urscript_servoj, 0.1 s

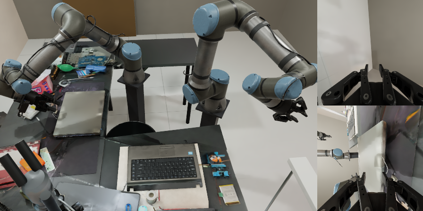R joints -111 -134 -73 -113 119 -68, 496 -474 75, -43 69 -57, 31 -49 -82, 55. L joints -32 -95 -100 -220 -134 46, 192 685 286, -39 72 -57, -26 51 82, 38. Camera 1110 499 1056, -63 -34 -70, -47 88 0
servoj([-1.9383, -2.3458, -1.2677, -1.9789, 2.0710, -1.1819]) # right
rq_move(94) # right
servoj([-0.5605, -1.6513, -1.7438, -3.8322, -2.3327, 0.7955]) # left
rq_move(143) # left

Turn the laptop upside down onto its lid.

servoj([-1.9376, -2.3127, -1.2499, -1.9883, 2.0545, -1.1608]) # right
rq_move(93) # right
rq_move(144) # left
